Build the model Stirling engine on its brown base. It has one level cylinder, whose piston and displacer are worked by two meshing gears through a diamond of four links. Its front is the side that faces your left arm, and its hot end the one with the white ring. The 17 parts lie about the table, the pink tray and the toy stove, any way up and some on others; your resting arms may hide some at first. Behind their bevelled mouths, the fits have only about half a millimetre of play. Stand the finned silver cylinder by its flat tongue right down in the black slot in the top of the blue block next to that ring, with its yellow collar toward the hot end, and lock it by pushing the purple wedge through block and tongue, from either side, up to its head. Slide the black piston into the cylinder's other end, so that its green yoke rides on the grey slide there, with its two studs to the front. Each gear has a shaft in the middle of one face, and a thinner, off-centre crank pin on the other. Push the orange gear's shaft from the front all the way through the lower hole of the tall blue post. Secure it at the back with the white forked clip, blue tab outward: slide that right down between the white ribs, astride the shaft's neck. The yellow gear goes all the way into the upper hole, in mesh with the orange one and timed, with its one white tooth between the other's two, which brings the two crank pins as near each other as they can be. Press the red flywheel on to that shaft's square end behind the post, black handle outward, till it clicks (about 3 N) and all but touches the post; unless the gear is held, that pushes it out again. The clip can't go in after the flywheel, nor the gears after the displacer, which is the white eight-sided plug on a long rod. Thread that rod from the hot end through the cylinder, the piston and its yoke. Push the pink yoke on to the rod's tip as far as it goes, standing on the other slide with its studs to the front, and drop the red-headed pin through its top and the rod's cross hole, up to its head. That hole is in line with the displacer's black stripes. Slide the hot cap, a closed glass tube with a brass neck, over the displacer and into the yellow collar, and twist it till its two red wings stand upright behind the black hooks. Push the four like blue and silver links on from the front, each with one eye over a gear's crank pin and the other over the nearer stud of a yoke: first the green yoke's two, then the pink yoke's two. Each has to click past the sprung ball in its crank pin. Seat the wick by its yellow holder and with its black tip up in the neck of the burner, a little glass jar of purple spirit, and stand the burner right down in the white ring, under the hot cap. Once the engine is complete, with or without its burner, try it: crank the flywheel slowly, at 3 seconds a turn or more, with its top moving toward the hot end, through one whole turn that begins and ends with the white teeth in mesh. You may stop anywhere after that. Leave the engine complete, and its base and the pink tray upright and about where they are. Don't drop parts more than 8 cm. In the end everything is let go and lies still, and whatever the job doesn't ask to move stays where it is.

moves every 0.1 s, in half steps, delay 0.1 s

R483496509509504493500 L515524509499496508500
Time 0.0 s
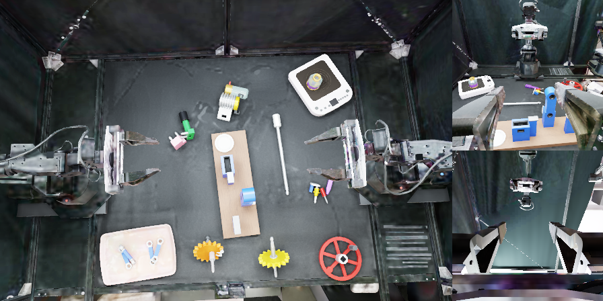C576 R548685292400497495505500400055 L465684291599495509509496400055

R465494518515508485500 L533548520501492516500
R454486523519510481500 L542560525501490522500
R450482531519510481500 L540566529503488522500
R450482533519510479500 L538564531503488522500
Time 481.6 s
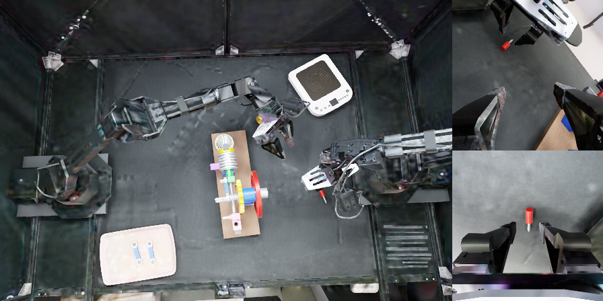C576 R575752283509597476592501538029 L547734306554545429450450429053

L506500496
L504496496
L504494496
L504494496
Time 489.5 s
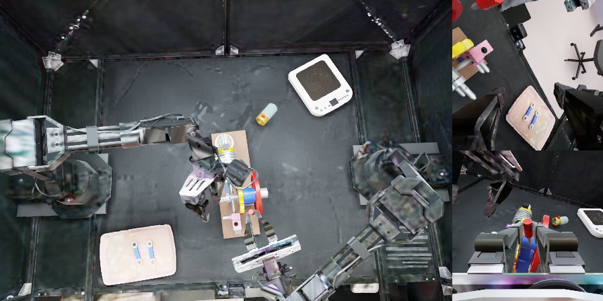C576 R517704261469532589592488537011 L494706262520565427461437433053

R466532466504494524490
R474516474501494520490
R481510487499496514490
R484506493495496512490
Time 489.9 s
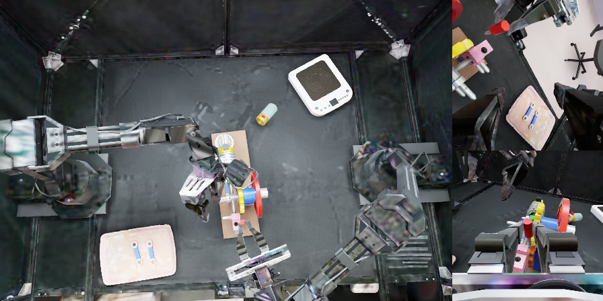C576 R513713256464525590592495539011 L494706262520565427461437433053

R486506499495498510490
R488502501495498508490
R490500503498498506490
R492496503498498506490
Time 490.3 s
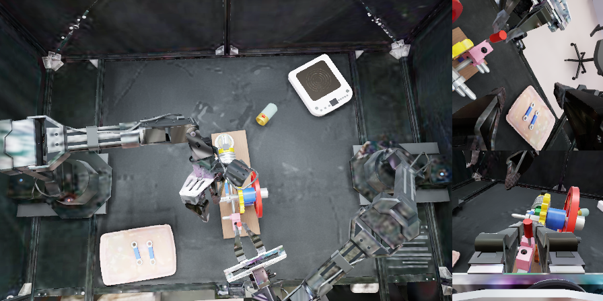C576 R511718255462525589592498540011 L494706262520565427461437433053

R491496507498500506490
R491494507498500506490
R491494507498500506490
R491492507498500506490
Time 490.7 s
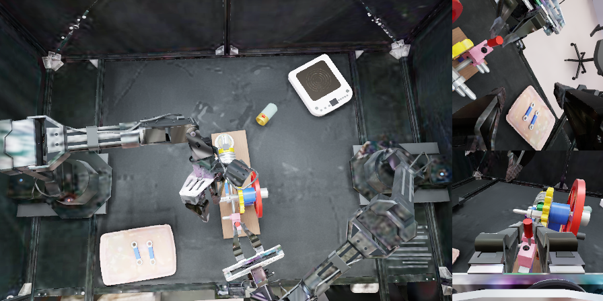C576 R510721255461525589592498540011 L494706262520565427461437433053

R493486508498500506490
R496482504498500506490
R498480504498500506490
R498480506
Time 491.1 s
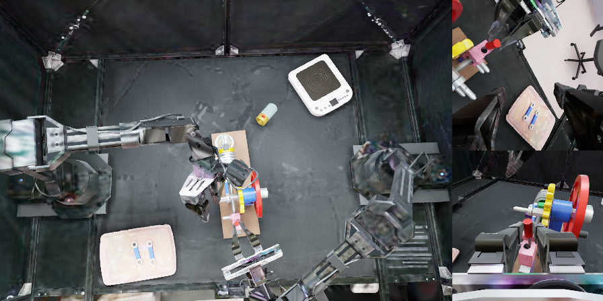C576 R510722256461525589592499540011 L494706262520565427461437433053

R498478504498500506490
R496476504498500506490
R496476504
R498480502
R498484502
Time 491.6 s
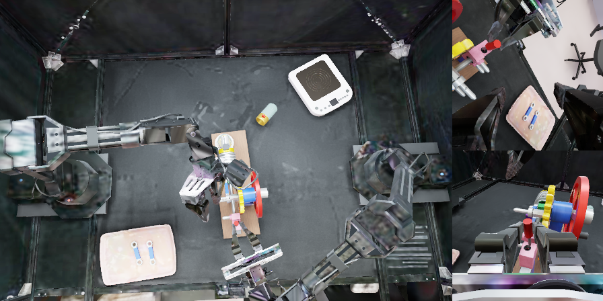C576 R510721256461524589592500540011 L494706262520565427461437433053

R500490500
R500494500
hold
hold
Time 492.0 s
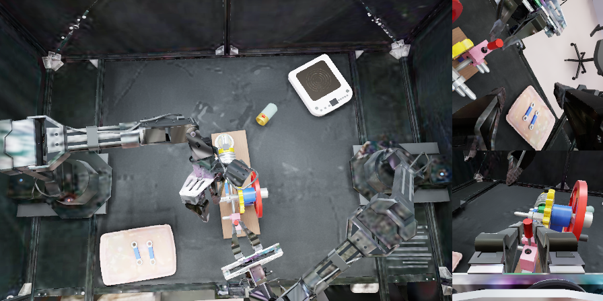C576 R509720256461524589592501540011 L494706262520565427461437433053

hold
R500504498500500502490
R500510496500500506490
R502516494501500508490
R502516494
R503516492
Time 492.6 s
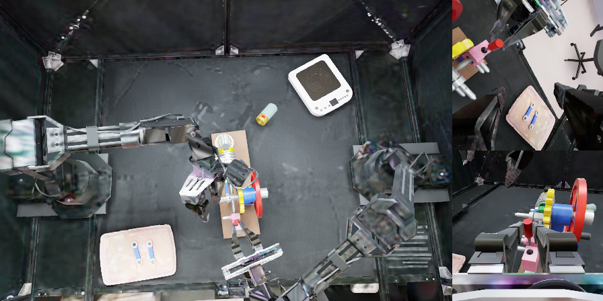C576 R509720256460524589592506539011 L494706262520565427461437433053

R502516494
R502516494
R502516494
R502516494
R502512494
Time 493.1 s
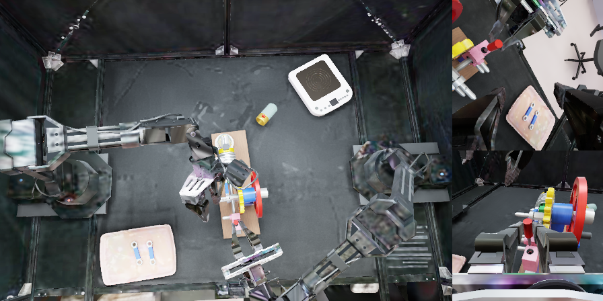C576 R509720256460523589592506539011 L494706262520565427461437433053

R500508496
hold
hold
hold
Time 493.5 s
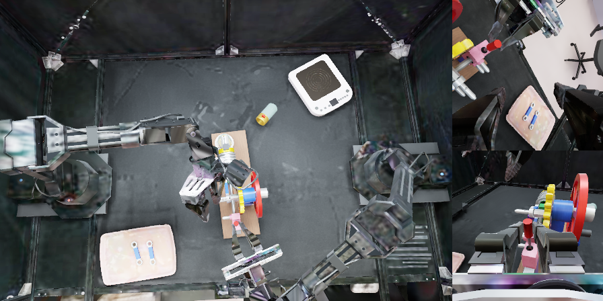C576 R509722256460522589592505540011 L494706262520565427461437433053

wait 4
R500502500
R500504500
R500508500
R500510500
R500514500
R502516500
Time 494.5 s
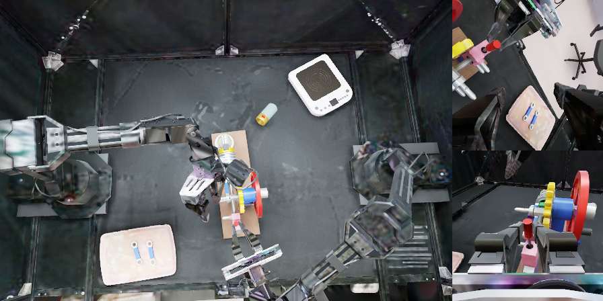C576 R509723256460522589592505540011 L494706262520565427461437433054

R502514502
R502516500
R500518502
R502518502
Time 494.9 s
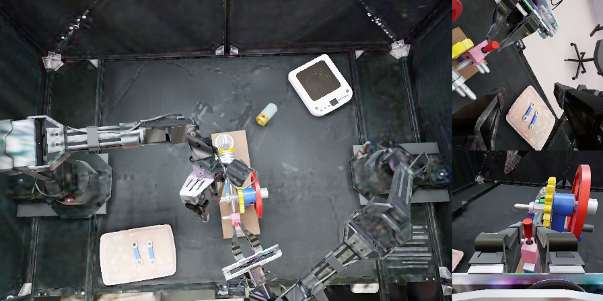C576 R509725255460522589592505540011 L494706262520565427461437433054

R502518502
R502518502
R502518502
R502512502
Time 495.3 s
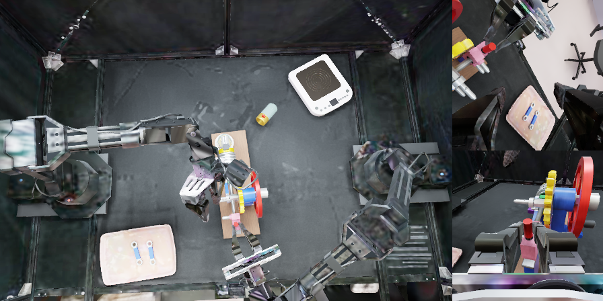C576 R510727255460522589592505540011 L494706262520565427461437433054

R500508502
R500504502
R502504502
R500504502
R500504502
R500504502
R502504502
R502504500
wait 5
R500502500500500500520
R500502502500500500520
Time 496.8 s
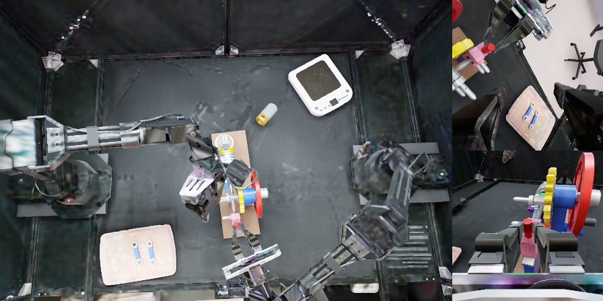C576 R510728255460522589592505540012 L494706262520565427461437433054

R500502502502500500515
R498494500
R498492500
R498494500
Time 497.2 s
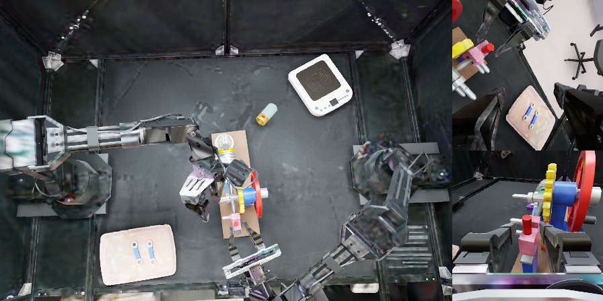C576 R510729255460522589592505540029 L494706262520565427461437433054

R500496498
R505492484
R512488471
R514490463
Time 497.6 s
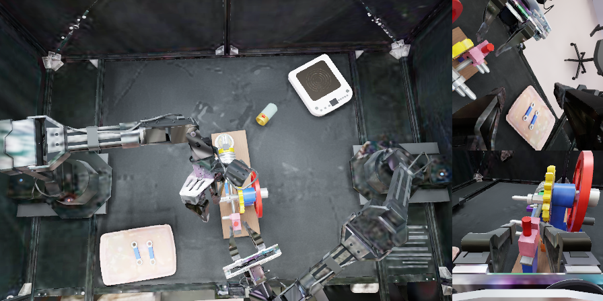C576 R510729255461521589592505539029 L494706262520565427461437433054

R512494471
R508494476
R507494478
R505494478
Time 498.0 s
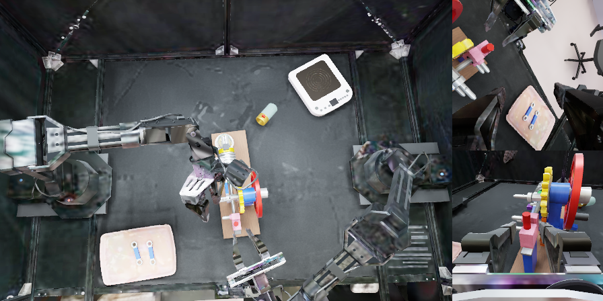C576 R512727250460521589592506540029 L494706262520565427461437433054

R507496478
R507496478
R507496478
R505496480
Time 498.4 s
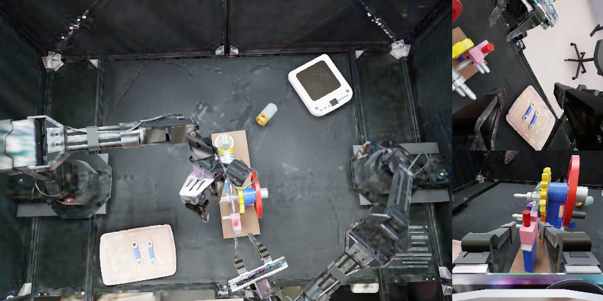C576 R514727248460521589592506539029 L494706262520565427461437433054

R503498484
R501498490
R500498494
R500500496
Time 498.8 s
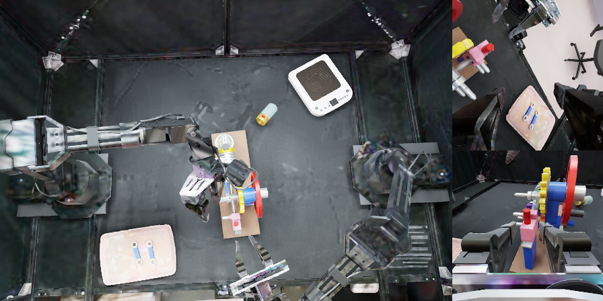C576 R514726246460521589592506540029 L494706262520565427461437433054

R500498496
R500500496
R500498494
hold
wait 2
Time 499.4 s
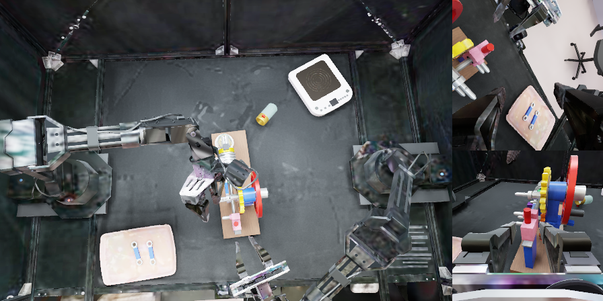C576 R514726246460522589592505540029 L494706262520565427461437433054

hold
hold
L485518481508506503476
L468536462516514505476
L463540449520518507486
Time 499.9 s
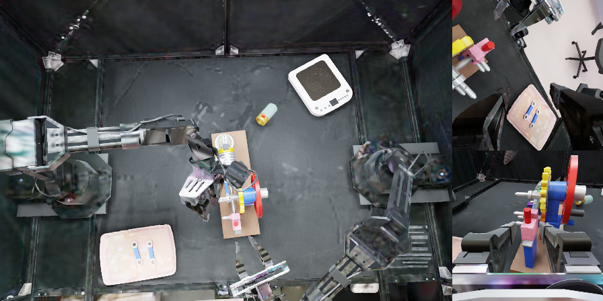C576 R514726246460522589592505540029 L493708261517567428461438432038

L457538449522520505500
L453540453524522504500
L460536461520518501500
L456536463522520501500
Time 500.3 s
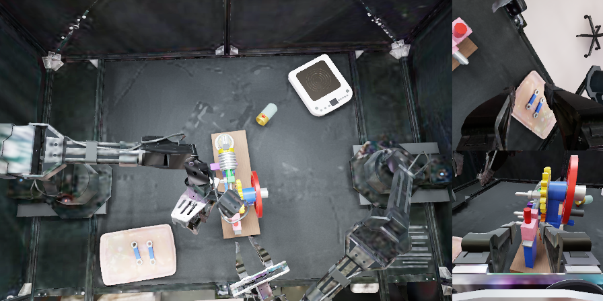C576 R514726246460522589592505540029 L486716252506576436454445430031

L452540465524522500500
L460532469520518499500
L456534471522520497500
L452540473524522498500
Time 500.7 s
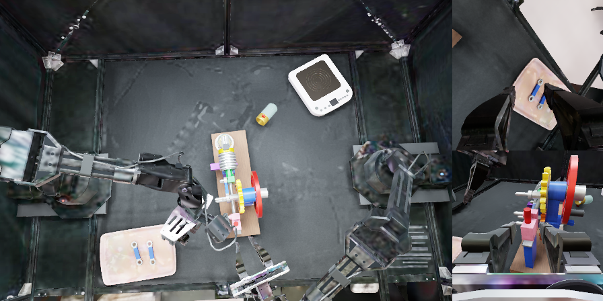C576 R514726246460522589592505540029 L479723246497584446446453430031

L461528477518518497500
L459528477520522495500
L453536479524524494500
L445540476527530492500
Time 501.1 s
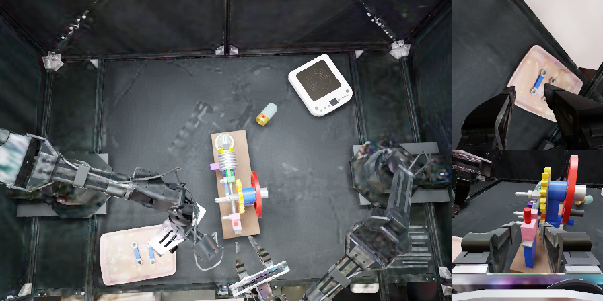C576 R514726246460522589592505540029 L471730242492590458436463433031

L443542476527532492500
L447540484527532490500
L451540487527532488500
L453538487525534486500
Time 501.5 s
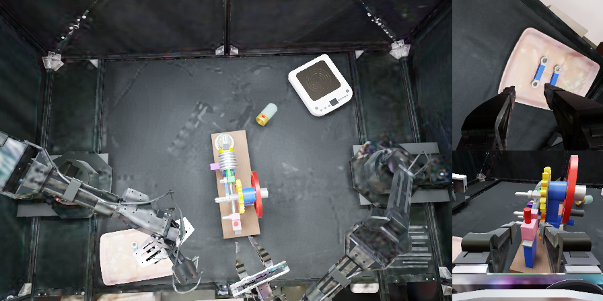C576 R514726246460522589592505540029 L461738238489596475422476442031

L454538491523534485500
L458536493521534485500
L464532494519530487500
L474524496513522489500
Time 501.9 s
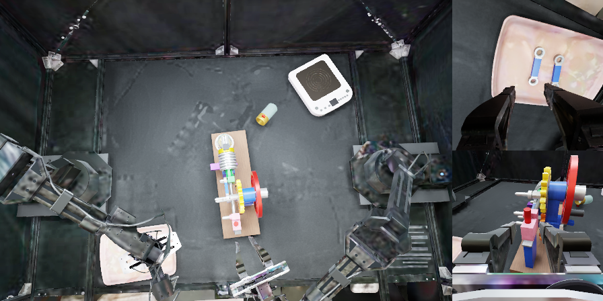C576 R514726246460522589592505540029 L453745236493599490410489458031

L482522497509516491500
L490520499507512492500
L490518499506510494500
L490518501506508494500
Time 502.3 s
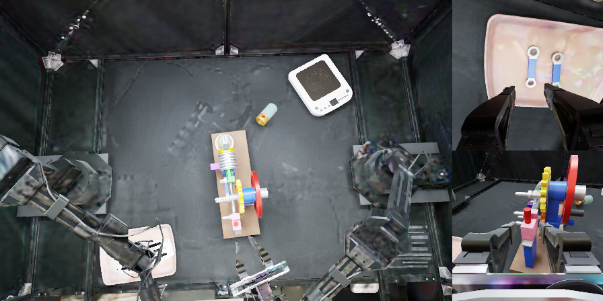C576 R514726246460522589592505540029 L450748235497600495406495467031

L490520501506508496500
L490520501506508496500
L492520501506508496500
L492518499504506498500
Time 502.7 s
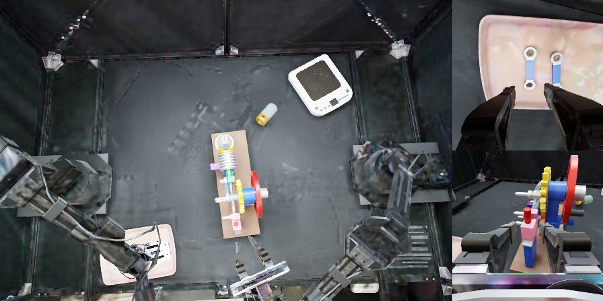C576 R514726246460522589592505540029 L449751235499600498404499472031

L494514500
L496510504
L498506502
L498504502
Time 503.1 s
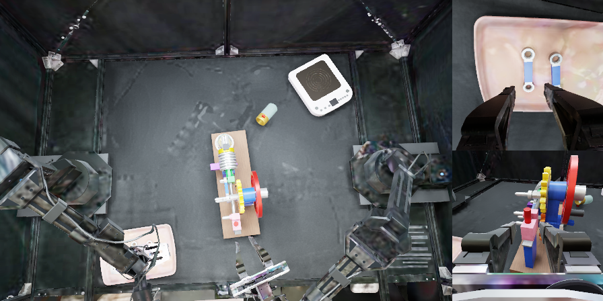C576 R514726246460522589592505540029 L448752235500600499403499474031

L498504502
L498506502
L498504502
hold
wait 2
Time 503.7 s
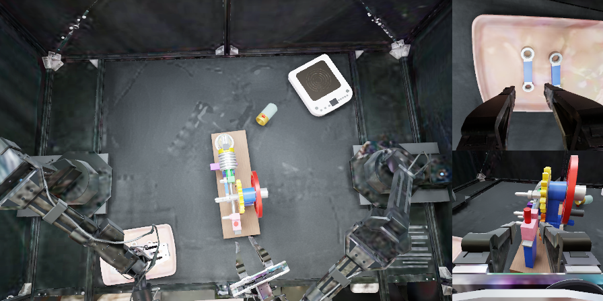C576 R514726246460522589592505540029 L448752235499600500403499474031

hold
L500518498
L500534500
L502530500500502498500
L500526500
L500524500
